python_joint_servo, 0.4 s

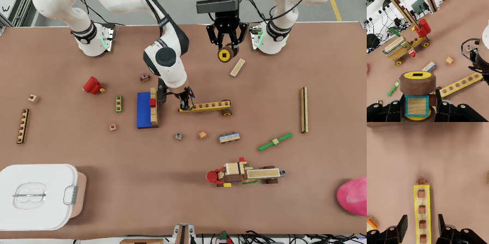R joints 59 32 -8 -103 20 144 128, 413 29 90, -1 19 -98, -100 0 1, 51. L joints -13 -28 -40 -135 19 129 -33, 367 170 390, 58 11 -80, -37 -84 -38, 43. Camera 830 28 933, -35 -2 -94, 0 100 -2
right.servo_j([1.026, 0.567, -0.143, -1.802, 0.341, 2.506, 2.236])
right.gripper.move(0.051)
left.servo_j([-0.224, -0.484, -0.707, -2.350, 0.339, 2.253, -0.569])
left.gripper.move(0.043)

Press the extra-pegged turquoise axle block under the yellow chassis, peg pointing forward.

right.servo_j([1.042, 0.593, -0.157, -1.776, 0.325, 2.501, 2.244])
right.gripper.move(0.052)
left.servo_j([-0.221, -0.480, -0.709, -2.342, 0.342, 2.249, -0.572])
left.gripper.move(0.003)
